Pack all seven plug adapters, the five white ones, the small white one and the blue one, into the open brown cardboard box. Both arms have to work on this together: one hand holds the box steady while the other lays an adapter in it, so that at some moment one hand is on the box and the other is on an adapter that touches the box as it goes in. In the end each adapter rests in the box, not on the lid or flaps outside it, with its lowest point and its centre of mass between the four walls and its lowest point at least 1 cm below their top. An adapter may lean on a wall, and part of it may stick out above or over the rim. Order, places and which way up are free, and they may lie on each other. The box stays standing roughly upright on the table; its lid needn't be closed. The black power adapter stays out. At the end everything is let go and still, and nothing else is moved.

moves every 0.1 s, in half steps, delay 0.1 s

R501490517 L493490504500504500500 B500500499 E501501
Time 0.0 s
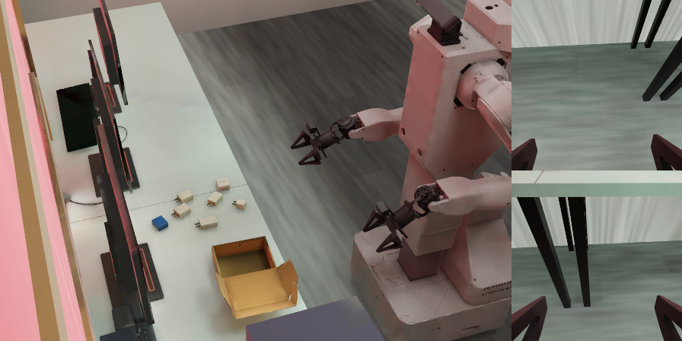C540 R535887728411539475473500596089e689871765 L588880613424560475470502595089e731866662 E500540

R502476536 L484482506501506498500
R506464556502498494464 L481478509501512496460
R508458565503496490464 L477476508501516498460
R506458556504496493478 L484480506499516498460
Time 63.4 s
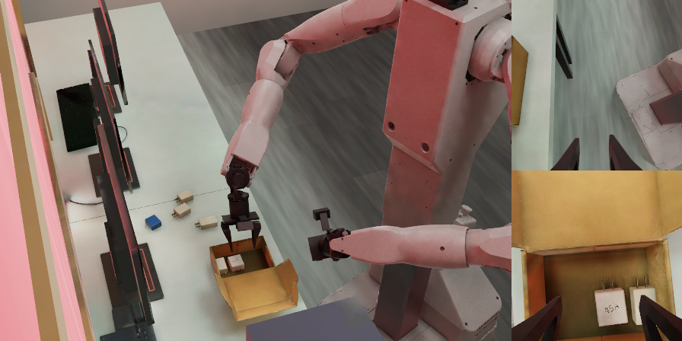C540 R488859587507588454401499483064e521776708 L544853583484575564597499525023e651782514 E456560

R454504552500524500500
R454506554502524500500
R445504559502528500500
R450504552502526500500
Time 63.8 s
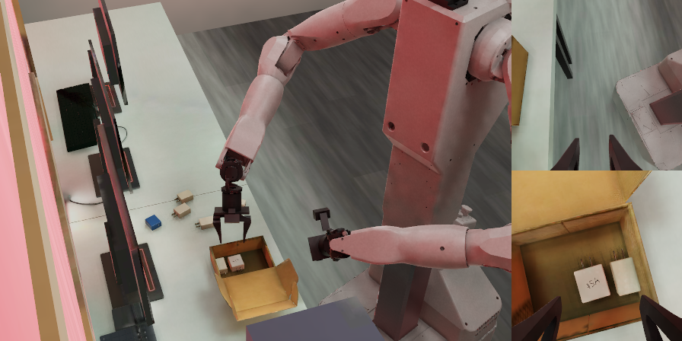C540 R480859594499588452400499500064e523776713 L544853583484575564597499525023e651782514 E456560

R450506554502526500500
R449506557502528498500
R454506550502524498500
R450504554502526500500
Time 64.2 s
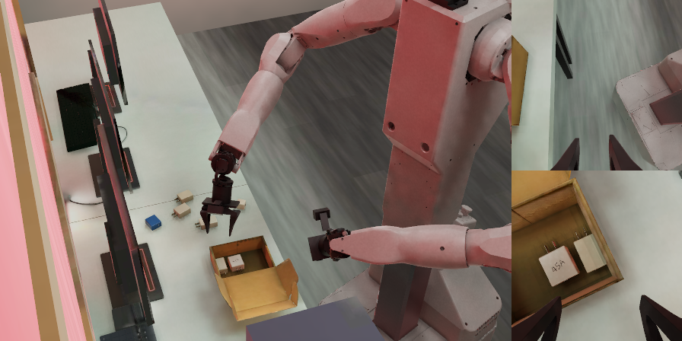C540 R469859603491588452402500519064e525776717 L544853583484575564597499525023e651782514 E456560

R446502555500528500500
R456504550502524500500
R454508554504524500500
R448502553500528500500
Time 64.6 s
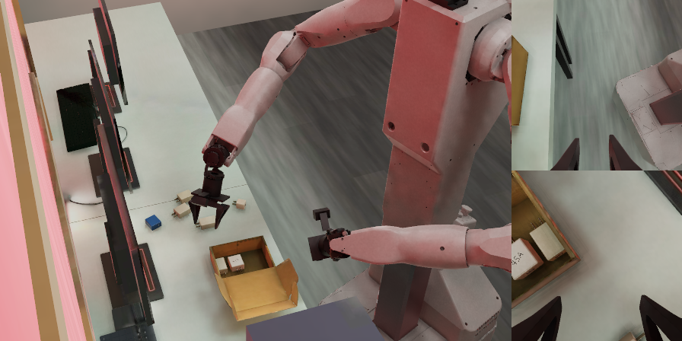C540 R460859611482587455407500536064e527776720 L544853583484575564597499525023e651782514 E456560

R452500546500526500500
R454506550502526500500
R452506550500528500500e501492508
R460506546500524498500e499490508
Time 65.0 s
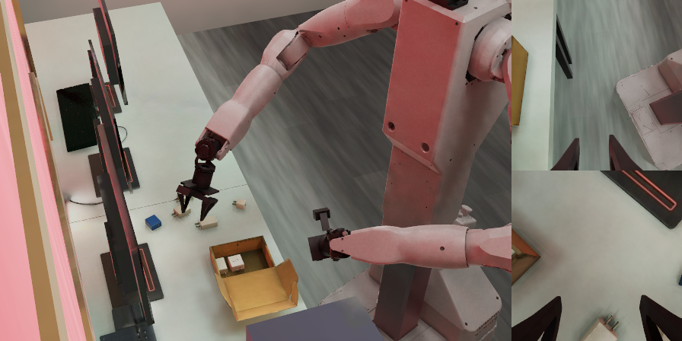C540 R449859621473587459415499553064e529776722 L544853583484575564597499525023e651782514 E456560

R454502546502522500500
R442498553502526502500
R446496547500526502500
R454510544500526498500
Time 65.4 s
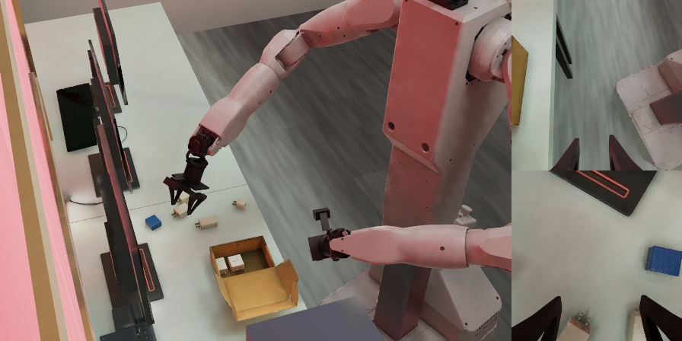C540 R438858629465587464426498567064e529777722 L544853583484575564597499525023e651782514 E456560

R453518540500528498500
R461520533500524498500e497504484
R462524521500518498500e488502477
R455518516500514500500
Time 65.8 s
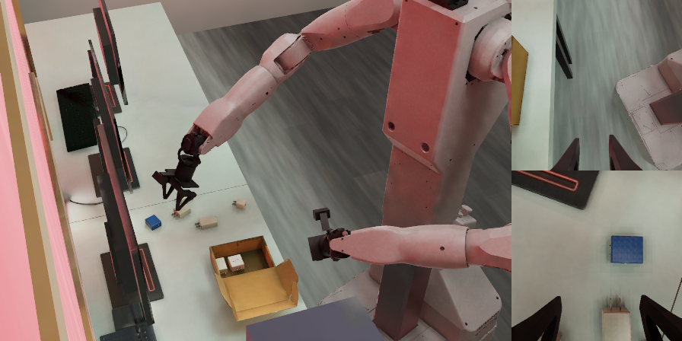C540 R432863637462588471438499579064e530779719 L544853583484575564597499525023e651782514 E456560

R447510513498514504500
R460510505498512502500
R476510502498508500500
R482512500
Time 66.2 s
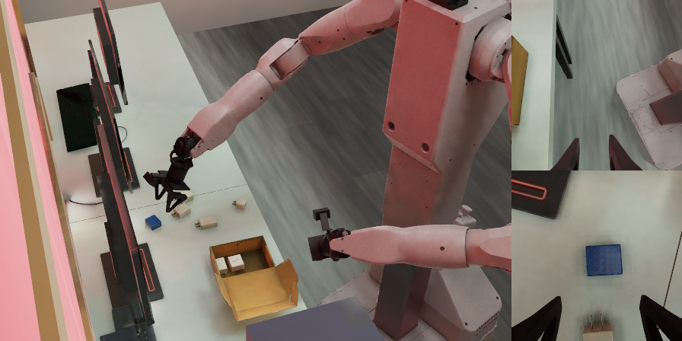C540 R424867640459587474445499584064e528780714 L544853583484575564597499525023e651782514 E456560

R486510499
R486508497e487492487
R490508495e487492487
R486506497
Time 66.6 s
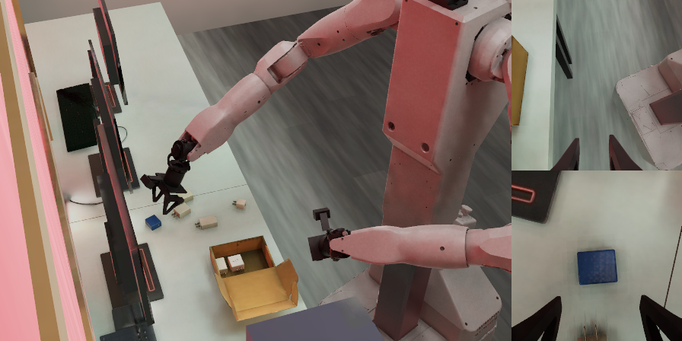C540 R422870640458587475446499584064e527781711 L544853583484575564597499525023e651782514 E456560

R482502502500504502500
R486502499
R496502494
R498500496
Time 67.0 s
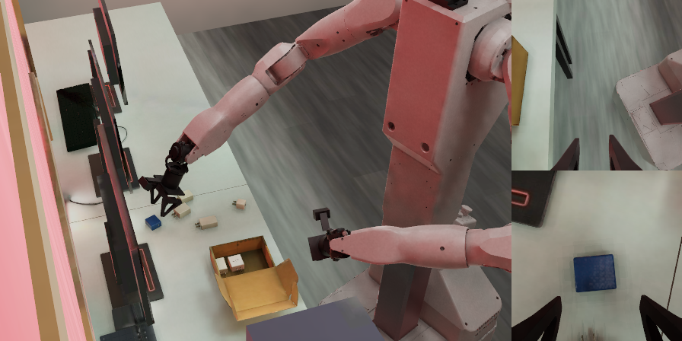C540 R420871640458587475447499585064e526781709 L544853583484575564597499525023e651782514 E456560

R496496500
R496496502
R496496500
hold
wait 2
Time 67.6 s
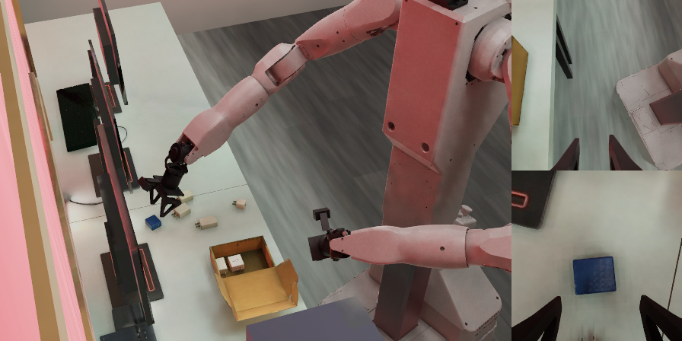C540 R419871640457587475447499585064e526781708 L544853583484575564597499525023e651782514 E456560

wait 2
R497512492500502500500
R493524485500506498500
R490534479
R490534473
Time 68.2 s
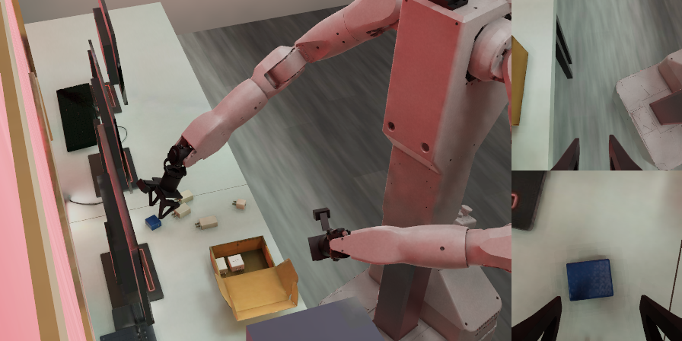C540 R418875640457587477449498586064e525782704 L544853583484575564597499525023e651782514 E456560

R486526481
R485518489
R487510493
R492506495
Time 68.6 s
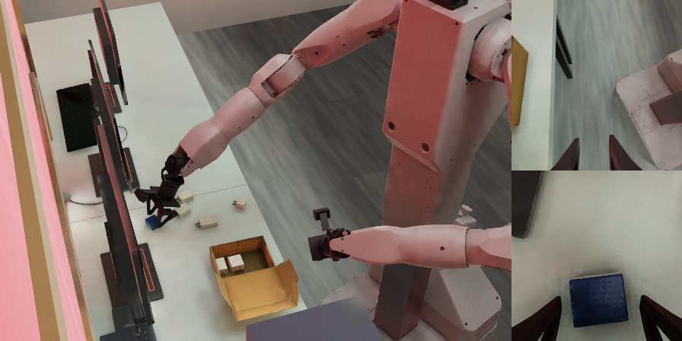C540 R416881637457587476450499586064e524784697 L544853583484575564597499525023e651782514 E456560

R498502494500500500495
R500500496500500500495
R502498498498500500490
R500498500500500500490
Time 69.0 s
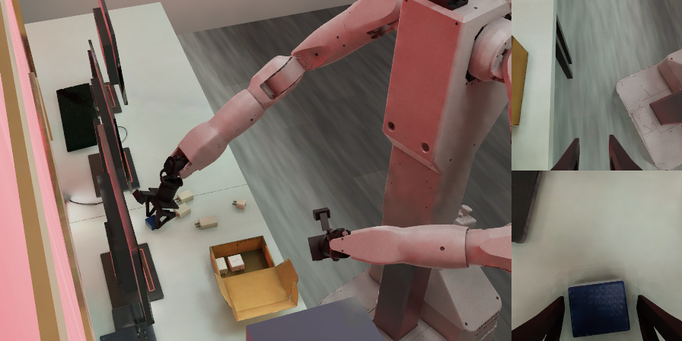C540 R415881636457587476450499586058e523784694 L544853583484575564597499525023e651782514 E456560

R502500500500500500490
R502498500500500500490
R502500500500500500490
R500498500500500500490
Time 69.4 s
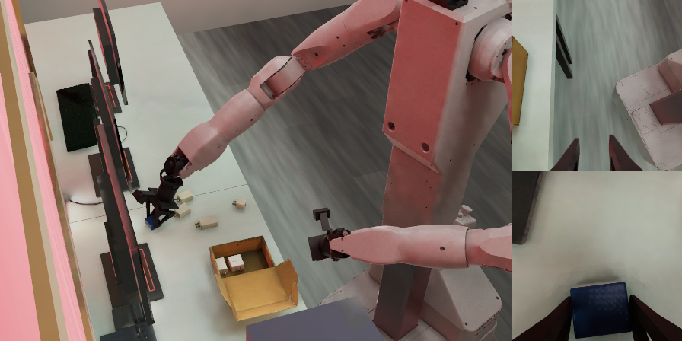C540 R415881636457587476450499586046e523784694 L544853583484575564597499525023e651782514 E456560

R500498500500500500495
R500498500500500500495
R502478500500500500495
R500458500500500500505
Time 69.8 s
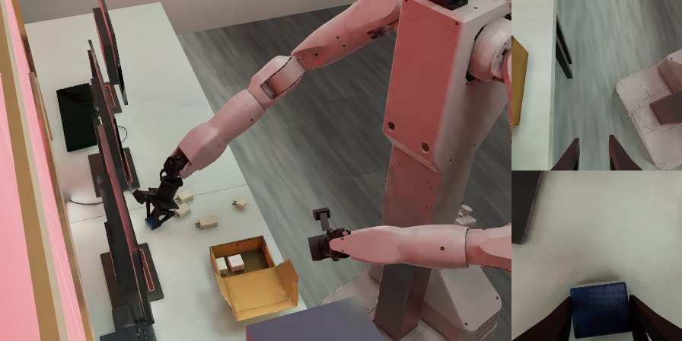C540 R415881636457587476449499586046e523784695 L544853583484575564597499525023e651782514 E456560

R507426493498496500500
R506406505500492502500
R532410493502478502500
R556426477502468502500
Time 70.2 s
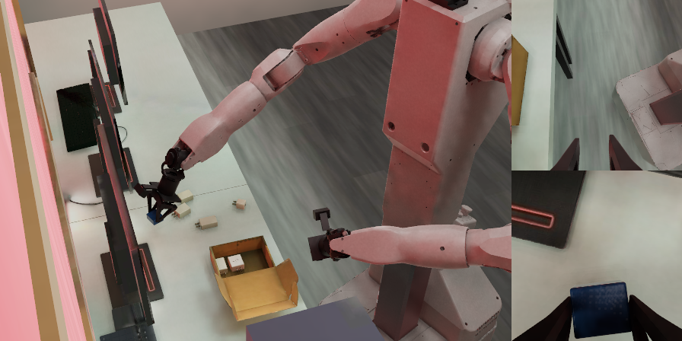C540 R418868631459587472445500583046e524782703 L544853583484575564597499525023e651782514 E456560

R569456464502466500500
R570482468504466498500
R558494473502472498500
R556492469500474500500
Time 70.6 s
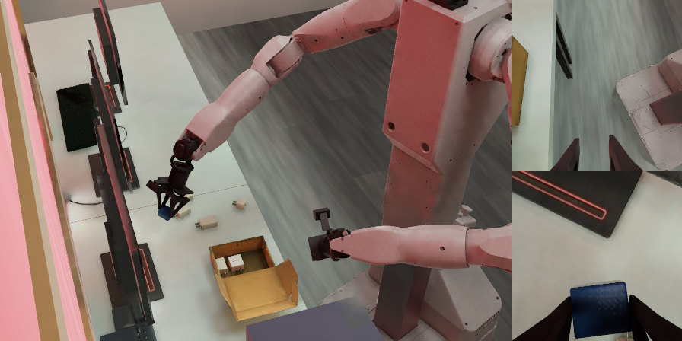C540 R431860624467587465428500569046e523776713 L544853583484575564597499525023e651782514 E456560

R554490469502472502500
R548490474502474502500e487474517
R550492472500474502500e485474513
R547484464500472502500
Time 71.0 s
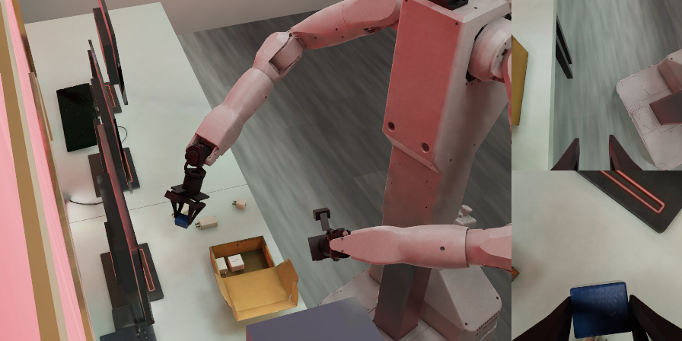C540 R444863617475588461416500554046e523774716 L544853583484575564597499525023e651782514 E456560

R541480464500474502500
R543482462498474502500
R549486462498472502500
R549492468500474500500
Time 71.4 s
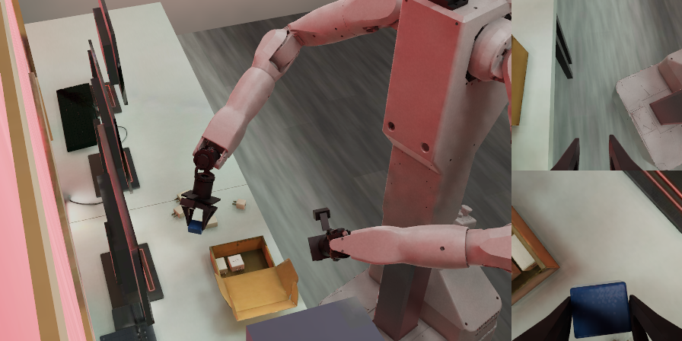C540 R454861610483588456407500537046e521772716 L544853583484575564597499525023e651782514 E456560

R551490466500474500500
R551486462500472502500
R547486462500474502500
R547488462500474502500
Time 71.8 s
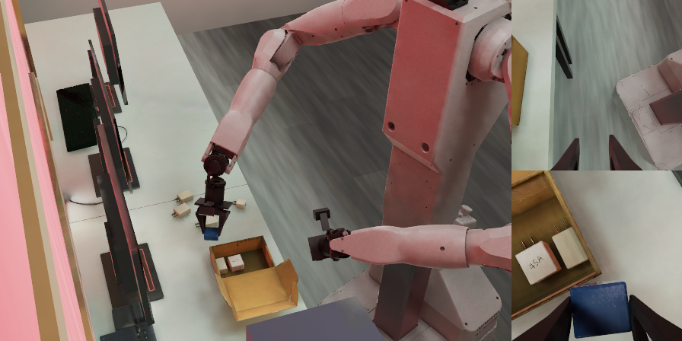C540 R466862603492589454402501518046e520771715 L544853583484575564597499525023e651782514 E456560

R551488460498472502500
R551488460498474500500
R555488457498474500500
R558490453500472500500
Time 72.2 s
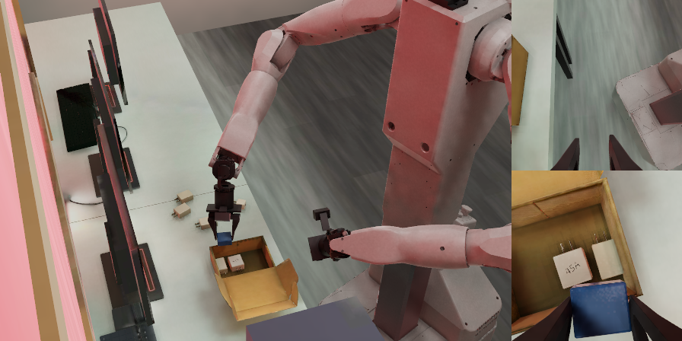C540 R476861597500589454400500500046e518771713 L544853583484575564597499525023e651782514 E456560

R554490455498474500500
R550490454498478500500
R547494462498482500500
R541494466500486500500
